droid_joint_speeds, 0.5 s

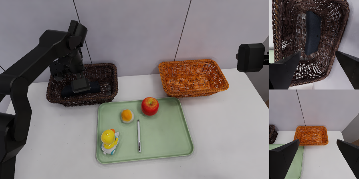R joints -1 70 73 -44 -1 0, 354 -332 365, 76 0 -64, -1 -100 0, 85. L joints -17 139 128 -62 -11 -117, 530 199 153, 34 9 -94, 92 19 35, 80. Camera 54 25 667, 59 -6 -80, -11 -99 0

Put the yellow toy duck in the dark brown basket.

[0.00, 0.00, 0.00, 0.00, 0.00, 0.00, 0.01, -0.04, -0.09, -0.12, 0.06, 0.01, 0.13, 0.07]
